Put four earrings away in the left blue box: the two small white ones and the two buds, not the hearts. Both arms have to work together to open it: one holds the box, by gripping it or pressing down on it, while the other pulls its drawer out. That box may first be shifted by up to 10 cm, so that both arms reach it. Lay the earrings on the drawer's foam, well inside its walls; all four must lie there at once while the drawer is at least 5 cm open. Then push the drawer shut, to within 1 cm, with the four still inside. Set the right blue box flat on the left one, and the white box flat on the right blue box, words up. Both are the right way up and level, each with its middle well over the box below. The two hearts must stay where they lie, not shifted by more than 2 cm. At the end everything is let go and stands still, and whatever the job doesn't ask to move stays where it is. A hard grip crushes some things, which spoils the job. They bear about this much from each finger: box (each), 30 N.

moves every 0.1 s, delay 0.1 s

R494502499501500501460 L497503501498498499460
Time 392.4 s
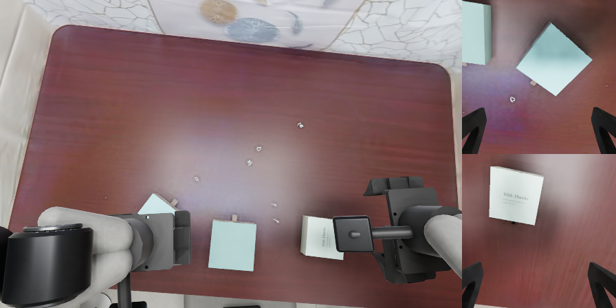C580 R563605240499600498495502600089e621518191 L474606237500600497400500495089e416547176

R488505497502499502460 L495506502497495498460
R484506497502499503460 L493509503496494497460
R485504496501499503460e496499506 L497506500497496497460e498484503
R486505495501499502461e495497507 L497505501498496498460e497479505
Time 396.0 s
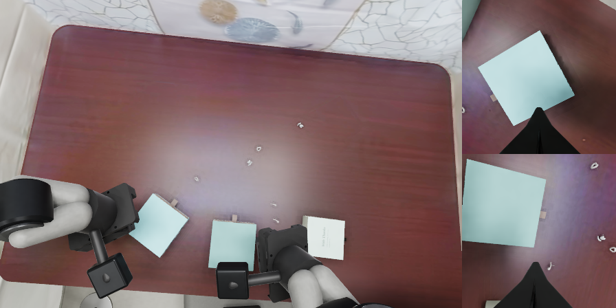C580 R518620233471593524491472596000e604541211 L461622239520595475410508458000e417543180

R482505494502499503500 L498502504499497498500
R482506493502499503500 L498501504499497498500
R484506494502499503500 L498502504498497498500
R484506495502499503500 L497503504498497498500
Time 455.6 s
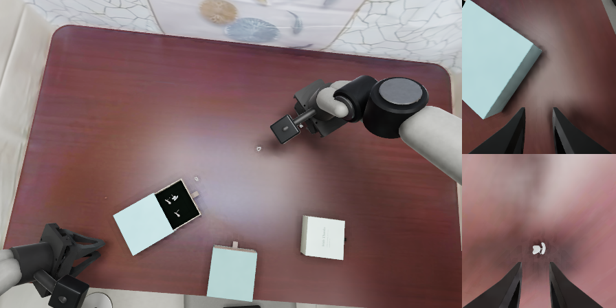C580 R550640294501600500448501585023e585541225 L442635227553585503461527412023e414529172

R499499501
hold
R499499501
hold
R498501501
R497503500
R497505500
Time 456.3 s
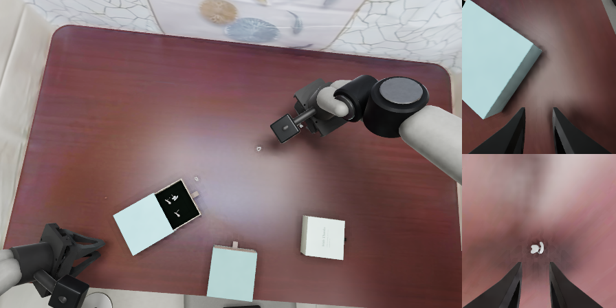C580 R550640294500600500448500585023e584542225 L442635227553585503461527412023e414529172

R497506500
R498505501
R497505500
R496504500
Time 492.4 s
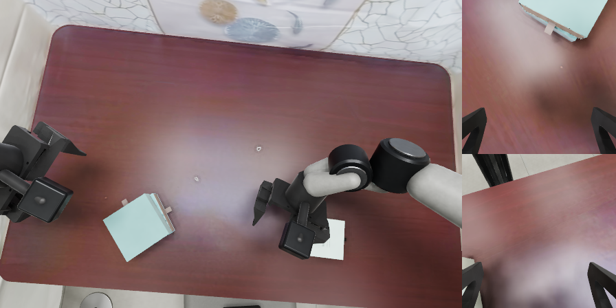C580 R529629233470572437409499542089e599547215 L436611261527596495450509414089e416531182

R516501497501494499500 L497495511502500502500
R515501497501495499500 L497495511502499502500
R515501497501495500500 L497495511502500502500
R516502497501494500500 L498494512502500502500
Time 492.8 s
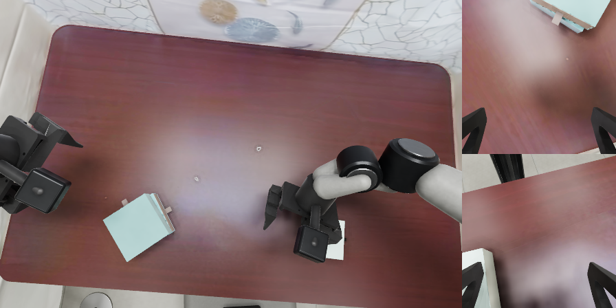C580 R535630232475572435407500536089e601546214 L435610264524597497450510414089e417532183

R516502497501494500500 L498494512503500502500
R515501498502495500500 L498494511503500502500
R516501498502495500500e499491502 L497494512502500502500
R516501498501495500500e498491503 L497494512502500502500
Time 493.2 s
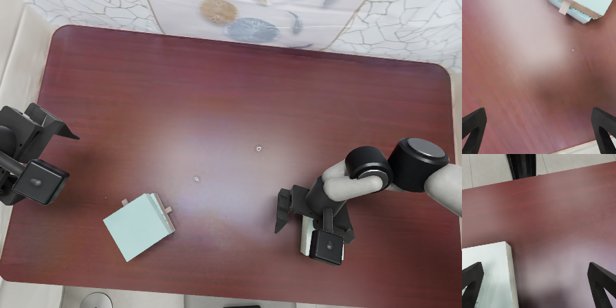C580 R541631230479573435405500530089e601545214 L434608268522598499450510414089e417532184

R514500498501495500500 L498494511502500502500
R505499499501496501500 L499496507
R506499499501496501500 L499497508502500501500
R509500498501496500500 L498497508
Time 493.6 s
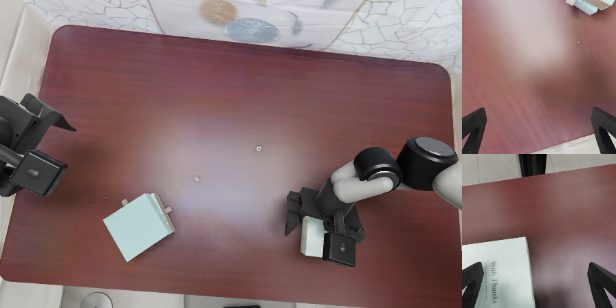C580 R545631230482573434403500526089e601544214 L433607270520598500449511415089e418533185

R510501497501495500500 L498495509502500502500
R511501498501496500500e497492503 L498495508
R510501498501496500500e496492504 L499495508
R507499500501497500500 L499496507
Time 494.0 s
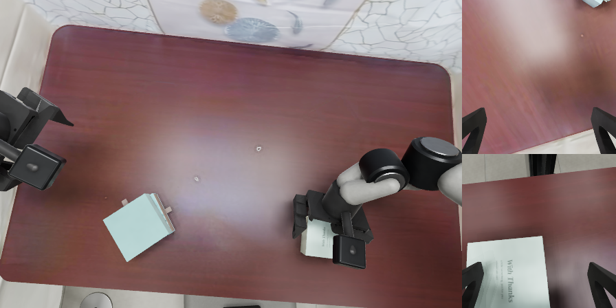C580 R551632228486573433403501522089e601543214 L433606273518598501449511415089e418534186

R502498500501496501500 L499496506502500501500
R503499500501497501500 L500496506
R504500500501497501500 L499497506
R505500499501497500500 L499496507501500501500
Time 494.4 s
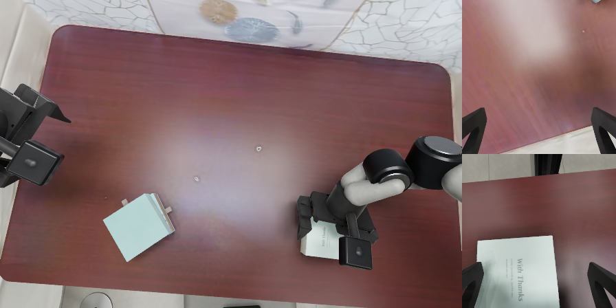C580 R552632229486573433402500520089e601542215 L432606274517598502449511414089e418534187

R505500498501497500500 L500496506
R505499498501497500500e496494503 L500497505501500501500
R506499499501497500500e496494504 L499497505
R505499501501497500500 L499497505502500501500
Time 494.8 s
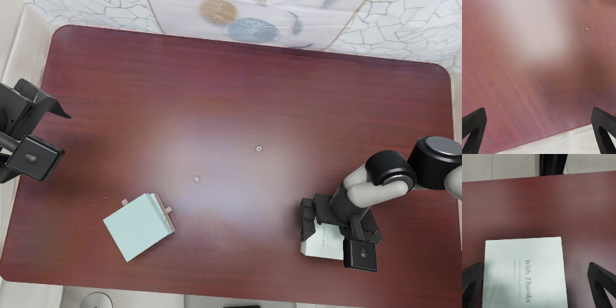C580 R555632228489574433402502518089e601541215 L432605275517599503449511415089e419535188

R501499500501497501500 L499496506
R502500500501497501500 L499496506
R504500499501497501500 L500496506
R504500499500497501500 L499497505501500501500
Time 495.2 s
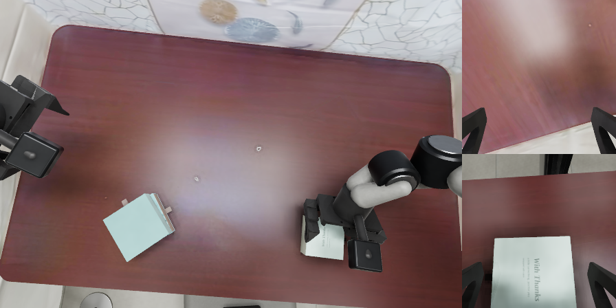C580 R556632228490574434401501515089e601540215 L431605276516599504449511415089e419535188

R503499499 L499497504
L500497504
L499497503
L500498503
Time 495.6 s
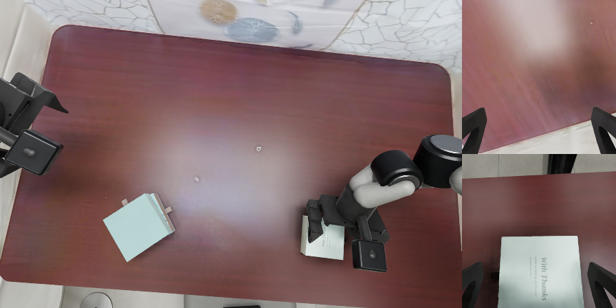C580 R557633228491574433401501515089e601540215 L431604277515599504449511415089e419535189

L500498502
L500498502
L500498502
hold
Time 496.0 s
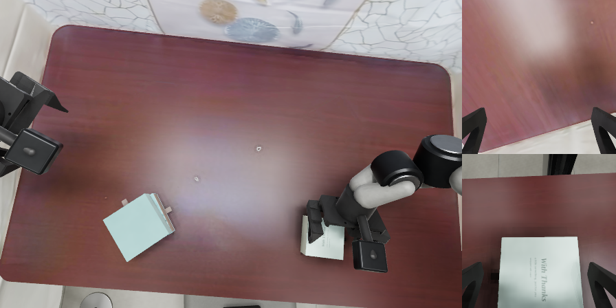C580 R557632228491574433401500514089e601540215 L431604277515599504449511415089e419535189

hold
hold
hold
R498505503
R497509506501499500500
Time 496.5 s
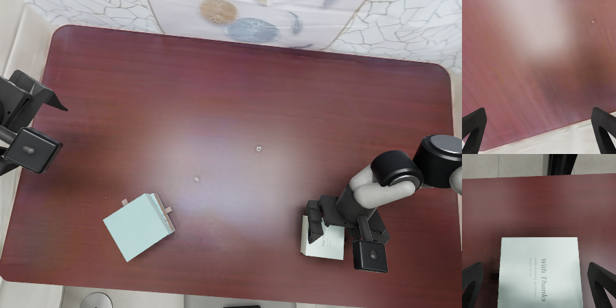C580 R557632228491574433401500514089e600541215 L431604277515599504449512415089e419535189

R498508505
R499508500
R501509500
R501507500
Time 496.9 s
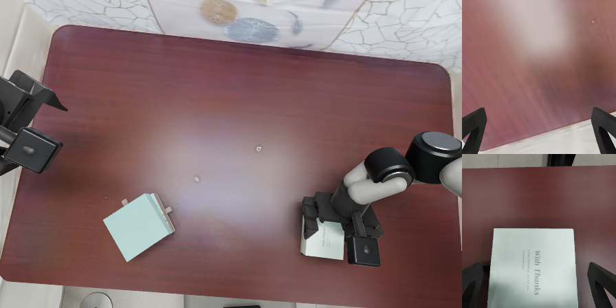C580 R556635230492575434401500513089e598543216 L431604277515599504449511415089e419535189

R500506499e494502503
R500506500e494501504
R501507499
R501505500
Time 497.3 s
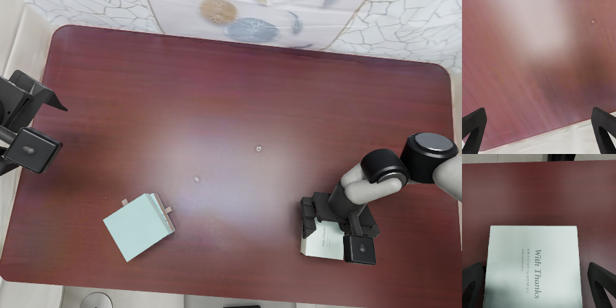C580 R556638230492575434401500513089e597544217 L431604277515599504449511415089e419535189

R501506500
R500507499
R499506499
R499503500
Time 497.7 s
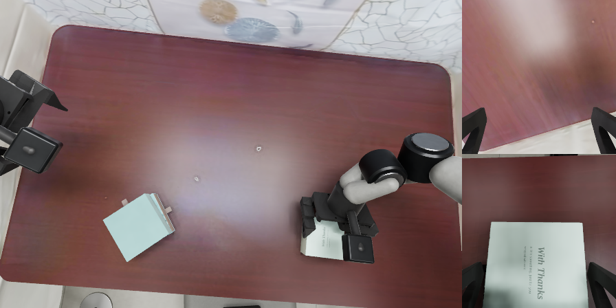C580 R556640229492575434401501512089e596545217 L431604277515599504449511415089e419535189

hold
hold
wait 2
R500500500500500500495
R500500500500500500495
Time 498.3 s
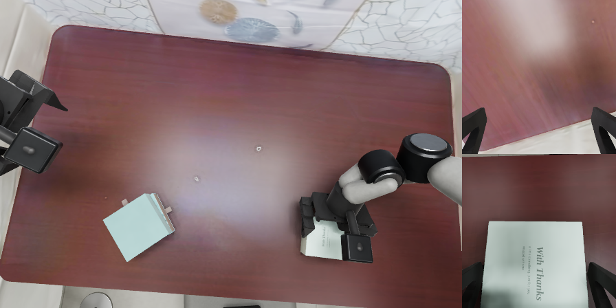C580 R556640229492575434401500512088e596546217 L431604277515599504449511415089e419535189

R500500500500500500492
R500500500500500500492
R500500500500500500492
R500500500500500500494
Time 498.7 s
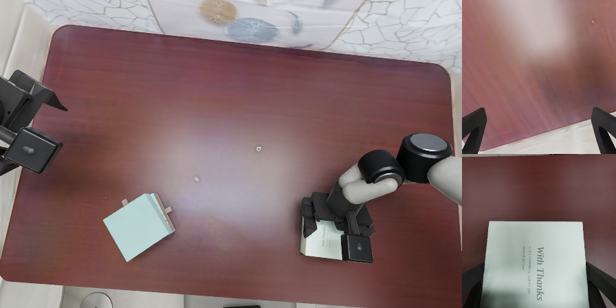C580 R556640229492575434401500512080e596546217 L431604277515599504449511415089e419535189

R500500500500500500495
R500500500500500500495
R495487501500500500506
R489473501
R475468504500504500500
